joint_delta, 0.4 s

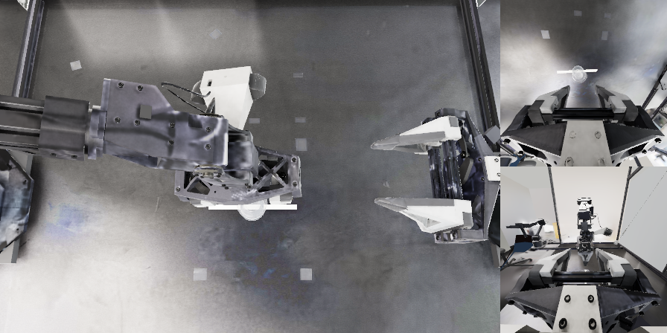R joints -1 -21 80 0 -70 0, 0 -151 236, 0 98 18, 100 0 0, 59. L joints 0 17 3 1 60 -90, 5 2 115, 0 -17 -99, 1 -99 17, 59. Camera -124 -7 691, 28 2 -96, 1 -100 -1

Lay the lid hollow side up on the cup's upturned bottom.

done
